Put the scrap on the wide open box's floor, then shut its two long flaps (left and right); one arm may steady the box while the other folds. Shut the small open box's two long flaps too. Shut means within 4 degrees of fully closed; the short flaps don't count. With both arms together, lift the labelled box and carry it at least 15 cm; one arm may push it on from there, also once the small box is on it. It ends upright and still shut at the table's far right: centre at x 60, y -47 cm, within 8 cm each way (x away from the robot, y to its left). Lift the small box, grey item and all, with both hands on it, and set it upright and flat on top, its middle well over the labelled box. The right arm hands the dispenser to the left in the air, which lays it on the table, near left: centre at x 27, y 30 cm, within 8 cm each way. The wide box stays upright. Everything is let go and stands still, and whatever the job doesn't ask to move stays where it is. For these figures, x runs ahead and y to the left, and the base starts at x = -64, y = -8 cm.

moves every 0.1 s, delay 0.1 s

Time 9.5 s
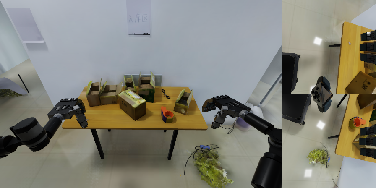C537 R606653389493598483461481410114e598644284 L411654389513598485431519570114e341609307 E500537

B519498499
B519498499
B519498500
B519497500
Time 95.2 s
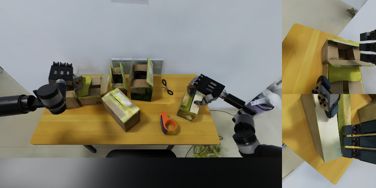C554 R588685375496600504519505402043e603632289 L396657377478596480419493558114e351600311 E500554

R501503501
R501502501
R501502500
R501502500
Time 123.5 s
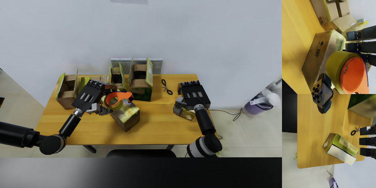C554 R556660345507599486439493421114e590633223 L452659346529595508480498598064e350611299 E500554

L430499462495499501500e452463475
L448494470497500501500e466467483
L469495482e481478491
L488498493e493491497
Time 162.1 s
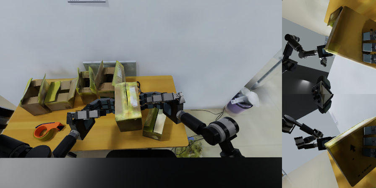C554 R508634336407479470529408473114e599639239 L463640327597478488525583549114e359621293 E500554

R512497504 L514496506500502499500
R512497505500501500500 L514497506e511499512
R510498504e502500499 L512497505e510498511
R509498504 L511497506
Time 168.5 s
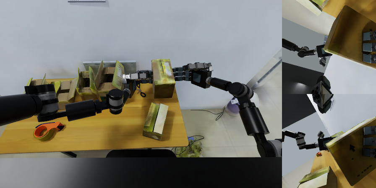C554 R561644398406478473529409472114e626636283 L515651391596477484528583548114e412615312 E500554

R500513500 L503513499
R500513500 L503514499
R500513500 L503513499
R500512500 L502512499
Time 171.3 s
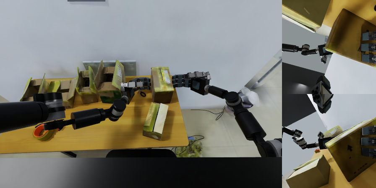C554 R566662398407477472530409472114e626636283 L511667390596476482529582549114e418619305 E500554

R502501500 L497501499
R504495500 L496496500
R506490501 L495490500
R505493501 L495493500
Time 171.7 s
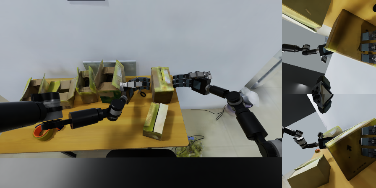C554 R568661398407477473530409473114e627635283 L509666390596477482529582549114e415620306 E500554

R502498500 L497498500
hold
hold
hold
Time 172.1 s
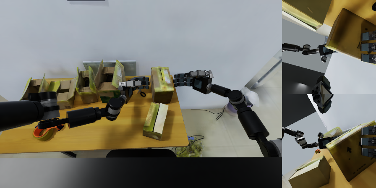C554 R568660398407477472530409472114e628635282 L508665390596476483529582549114e412620307 E500554

R500506496500502499500e501502494
R499519486500504497500e501506480
R497534471501506494500e500509464
R495539457503508493500e501510448
R493534444506508494500e503507438
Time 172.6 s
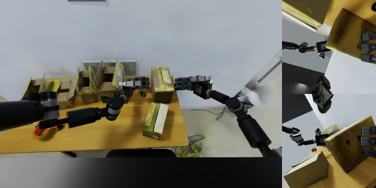C554 R569668391404483480523408468114e629637272 L508665390596476483529582549114e412620307 E500554

R492522435508507496500e504501433
R491509432509505498500e504496434
R491498436509503499500e504491441
R492491448508502501500e504490454
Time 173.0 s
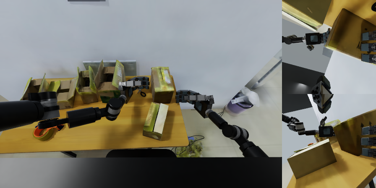C554 R566674365401489487515412456114e630637247 L508665390596476483529582549114e412620307 E500554

R495491468505501502500e504492473
R499497487e502497490
R500501497
hold
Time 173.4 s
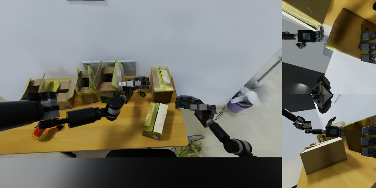C554 R564672353401488487516415451114e632635236 L508665390596476483529582549114e412620307 E500554

hold
hold
R499503497e497500496
R497510487501503501500e490499487
R492518472502505500500e480497476
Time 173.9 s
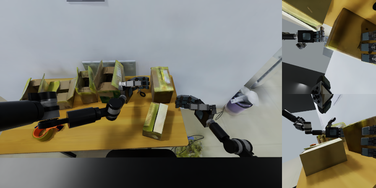C554 R564672353401487489517416449114e630634234 L508665390596476483529582549114e412620307 E500554

R486519457502506502500e474494468
R480516446503505503500e471490464
R473510439504503504500e470487464
R470503439504501505500e472486468
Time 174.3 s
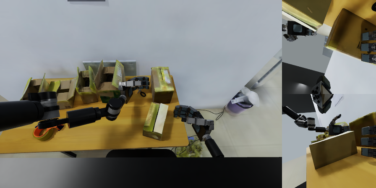C554 R557678334401485496515418445114e620631222 L508665390596476483529582549114e412620307 E500554

R472498448503500505500e477487474
R481498467501499503500e485491484
R493499487e494497494
R498500497
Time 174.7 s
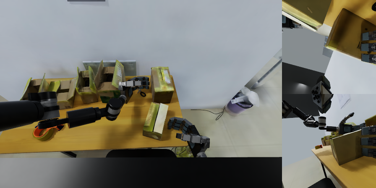C554 R548679315402479495520420443114e612627212 L508665390596476483529582549114e412620307 E500554

hold
hold
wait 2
L499502495500502500500e495502500
L496507480502505501500e483506499
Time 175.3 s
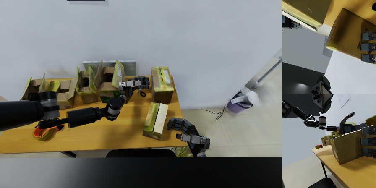C554 R548679315402479495520420443114e612626212 L508665389596476482529582549114e410620307 E500554

L491514458503510502500e470509496
L486520436503514503500e457511494
L479524421501516502500e451509492
L475524411499516502500e451506491
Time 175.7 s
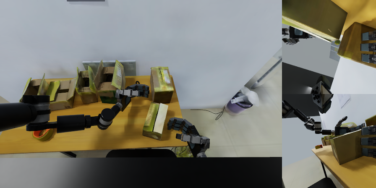C554 R548679315402479495520420443114e612626212 L504670369592479466536581546114e397623305 E500554

L473521412497515501500e455503491
L474515427495512500500e464501492
L482509454496507501500e477499495
L492503483e491500498
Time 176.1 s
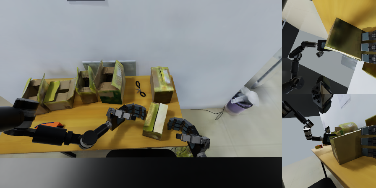C554 R548679315402479495520420443114e612626212 L495678335584478450542584534114e381624302 E500554

L499500498
hold
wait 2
R496501502 L503500499
R492502503 L507500498
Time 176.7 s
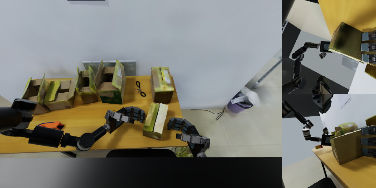C554 R548679315402479495520420443114e612627212 L494678333583478449543584533114e379624301 E500554

R490502504 L509500498
R490502504 L509500499
R494501502 L505500499
R495501502 L505500499
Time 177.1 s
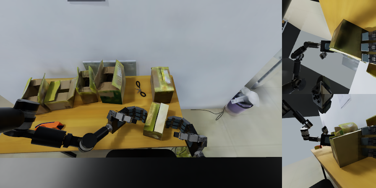C554 R545679318402479495520421442114e609628213 L497677332583478449543584533114e381625301 E500554

R493501502 L506501499
R493501502 L506500498
R496501501 L503500498
R498501500
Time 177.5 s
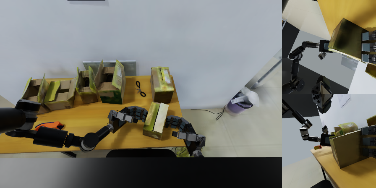C554 R543679319402479496520421442114e608628214 L498678333584478450542584534114e383625301 E500554

R499495500 L501495499
R498489500 L502489499
R498490499 L501489499
R499489499 L501488500
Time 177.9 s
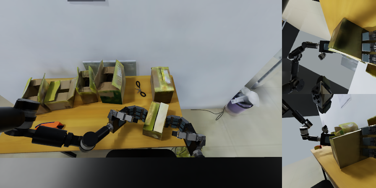C554 R543677318402479496519421442114e607627213 L498676333584479450541585534114e382624302 E500554

R498487500 L502486499
R498489500 L502488499
R499496499 L501495499
L501498499
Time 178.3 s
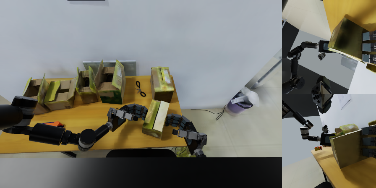C554 R543673319402480496519420442114e608625210 L498671333584479451541585534114e380623304 E500554

L501499498
L501500498
hold
hold
hold
L502499499
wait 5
R500494500 L501493498
R500488501 L502488498500500499500
R501486501500499500500 L503485499
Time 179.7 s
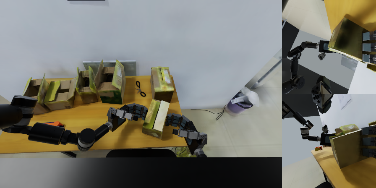C554 R543671319402480495519420443114e608624209 L499669333584479451541585534114e380622304 E500554

R501491500 L502489499500499499500
R501491500500499500500 L502489498
R500488501500498500500 L503487498
R501487501 L503486498499499500500
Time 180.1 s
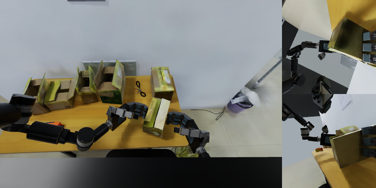C554 R543666319402480494520421443114e609623207 L499665333585479452541584535114e379621305 E500554

R501491500 L502489498
R500491500 L502489498
R501488501500499500500 L503487499500499499500
R501486501500498500500 L503485499
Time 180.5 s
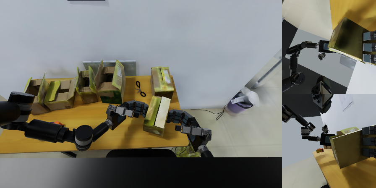C554 R544661319402480493521421443114e611622206 L500660333586479453540585535114e379620307 E500554

R501490500 L502489498
R501491500 L502489498
R501488500500499500500 L503487498500499500500
R501486501 L503485498
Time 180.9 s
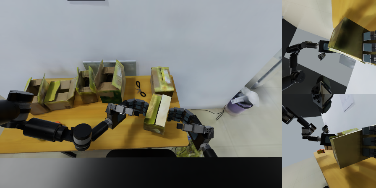C554 R544656320402480491522421443114e613620204 L500655333586479454540584536114e378619308 E500554

R501491500 L502489498
R501491500500499501500 L502489499499500499500
R501488501500498500500 L503487498
R501486501 L503485498500499499500
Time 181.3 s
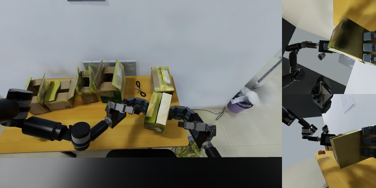C554 R545651320403480490523421443114e614619203 L501650333587479456539585536114e379618309 E500554

R501490501 L502489498
R501491502500498501500 L503490499500499500500
R502489503 L504487500
R503487504500498500500 L504486500500499499500
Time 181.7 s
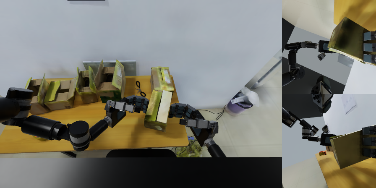C554 R545646321403479488524421444114e616619203 L502645333588479457538585537114e379617310 E500554

R501492502 L503491500
R502493503 L504492500499499499500
R503491506499498500500 L505489502499498500500
R504489508500497500500 L505488502
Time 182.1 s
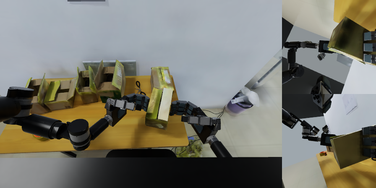C554 R546642323403480486525421444114e618619204 L503642333589479459537585538114e381617311 E500554

R502494504 L504492501
R503495505500498500500 L504493502500499499500
R504493508 L506492503500498499500
R505491510500497500500 L507491504500498499500
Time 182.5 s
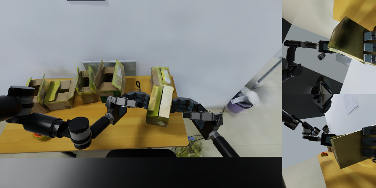C554 R548639326404480483526421445114e622621207 L504638335590479462536585539114e383617311 E500554

R503494507 L505493502
R503495507 L505494503500499500500
R504495510500498500500 L505494506500498500500
R505494512500497500500 L506493507500498499500
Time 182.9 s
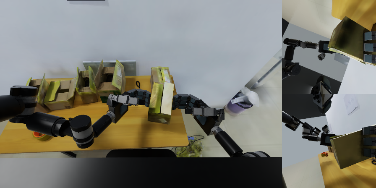C554 R550636329404480480528420446114e626623211 L506636337591479464535585540114e386617312 E500554

R503496508 L505495504
R502497508500499501500 L504496505500499500500
R503497511500498501500 L504496508500498500500
R504496513 L506495509
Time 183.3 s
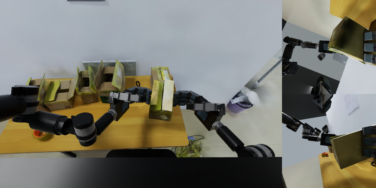C554 R551635334405479478530421447114e629626216 L507634340592479467534585541114e388617313 E500554

R502498509 L504497505
R502499509500499500500 L503498506500499499500
R502499512500498500500 L504499509
R503499513 L505498510
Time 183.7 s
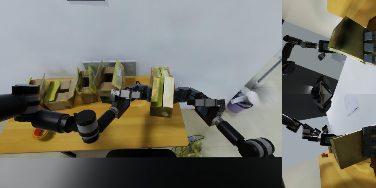C554 R552634338405479476531421447114e632628222 L508633344593479469533584542114e390616313 E500554

R502499509 L504498507
R501500509500499500500 L503499507500499500500
R502500512 L504500510
R502500514500498500500 L504499511
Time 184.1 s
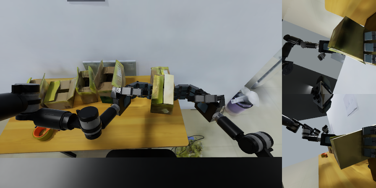C554 R554634343405479475531421448114e635630227 L509633348593479470533584543114e391615314 E500554

R501500510 L503499507
R501500510 L503499507500499499500
R502500512 L504500510
R503500514500499500500 L505499511
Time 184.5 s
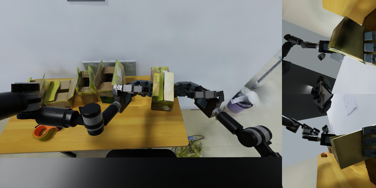C554 R555634348406480473532421448114e638632234 L510633352593479471532584543114e392614315 E500554

R502500510 L503499508
R501499510 L503499508500499500500
R502500512500499500500 L504499510
R502500513 L505499511
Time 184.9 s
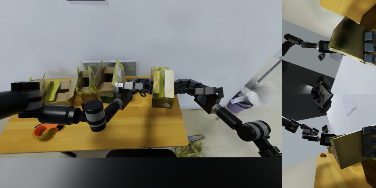C554 R555634353406480472532421448114e639633239 L511633357594479472532584544114e393614316 E500554

R501500510500499501500 L503500508
R502500510e508500515 L503500507500499499500
R503500512500498500500 L504500509
R502500514 L504499511
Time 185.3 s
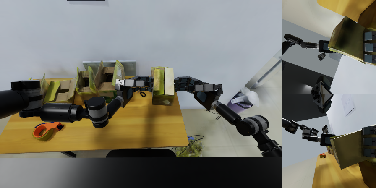C554 R557634358407479471534421449114e642633245 L512633361594479474531584544114e394613316 E500554

R502499510e502501511 L503499508
R501499510 L504499508500499500500
R502500512500499501500 L504500510
R503500514 L504499511
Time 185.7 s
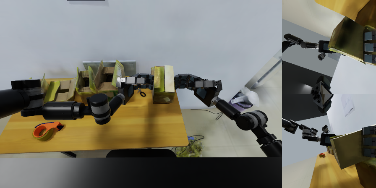C554 R557634363407480470534421449114e644633251 L513633365594479475531584544114e396612317 E500554

R502500510 L503499507
R501499510500499500500 L503499507500499499500
R502500512 L504500510
R503499514500498500500 L505500511
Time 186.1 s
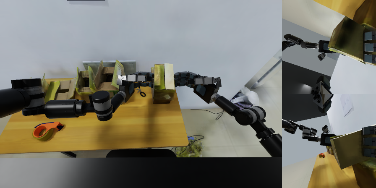C554 R558634367407479469535421450114e647632258 L514633370595479476530584545114e397612318 E500554

R501499510 L504499507
R502499510 L503499507500499500500
R502500512 L504499510
R502500514500499500500 L504499511
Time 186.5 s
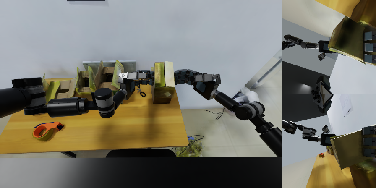C554 R559634372408480467535421451114e649630264 L515633374595479477529584545114e399611318 E500554

R502500511 L503499508
R502499510 L503499507500499499500
R502499512500499501500 L504500510
R502499514 L504500511
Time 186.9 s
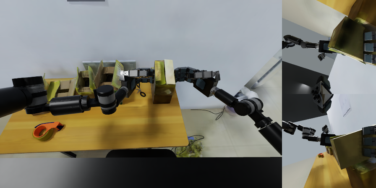C554 R560634377408480466536420451114e651629269 L516633378595479478529584545114e401610319 E500554

R502499511500499500500 L503499507
R502499510 L504499507500499500500
R502500513500499500500 L504500510
R502500514 L504499511
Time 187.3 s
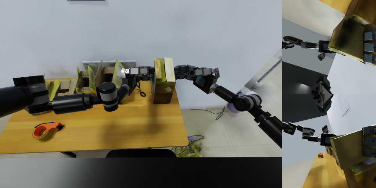C554 R561634382409479465536420452114e653627276 L517633382596479480528584546114e403609319 E500554

R502499510500499501500 L503499508
R501500510e505493515 L503501508500499500500
R501503513 L503503510
R501503514500499500500 L503503511
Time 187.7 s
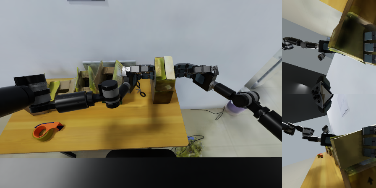C554 R562635387409479464537421452114e656624282 L517634387596479481528584546114e405609319 E500554

R500501509 L502502507
R500503509 L502504506
R498507510 L501508508
R499507509 L501507507
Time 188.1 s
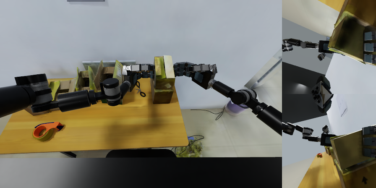C554 R562637391409479463538420452114e657621288 L517636391596479481527585546114e407608319 E500554

R499508504 L502508503
R499510501 L502510500
R499506500 L502506499
R499502500 L502502498
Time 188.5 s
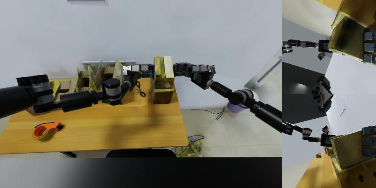C554 R562639393409478464538421452114e657619292 L517638393596479481528584547114e408609319 E500554

R504501500 L497500498
R508501500 L492500498
R509500500 L491500499
R508500500 L492500500
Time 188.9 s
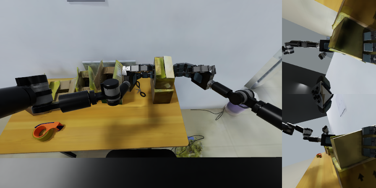C554 R563640393410478463539421453114e659617293 L516638392596478480529584547114e406609319 E500554

R505500501 L495501500
R505500501 L495501500
R506500500 L494500499
R506500500 L493500500
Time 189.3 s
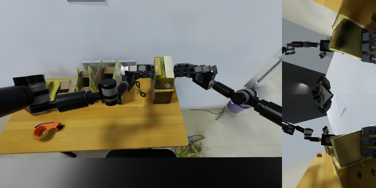C554 R565640393410478463539421453114e661614294 L514638392595478480529584546114e404609319 E500554

R505500500 L494501500
R505500501 L495501500
R505500501 L495500500
R504500500 L495501500
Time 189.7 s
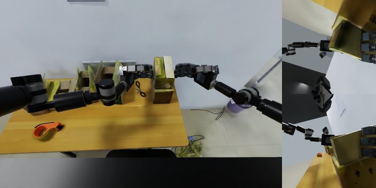C554 R568640393410478463539421453114e663612295 L512638392595478480529584546114e401609319 E500554

R503500500 L497501500
R504495500 L496496500
R506490501e505497496 L494490499
R505492501 L494492500
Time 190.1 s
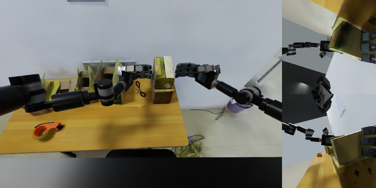C554 R569638393410477463539421453114e664611295 L510637391595478480529584546114e399609320 E500554

R502498500 L497497501
hold
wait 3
R501500495 L499499494
R503498490 L498498488
